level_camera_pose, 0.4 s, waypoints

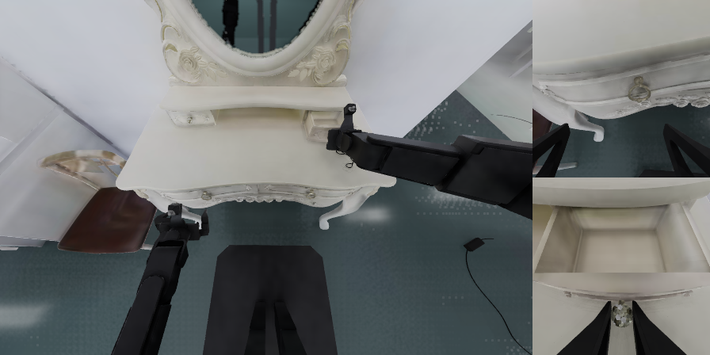R 254 417 413, -1 64 77, 100 0 1, 22. L -261 506 149, -12 52 84, 99 16 4, 99. Base. Camera 466, 0 87 49, 100 0 0
R563604353499564577600500501022 L435626287488552584599516504099 B500500500

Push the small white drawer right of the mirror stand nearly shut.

R563605352499564577600501501040 L435626287488552585599516504099
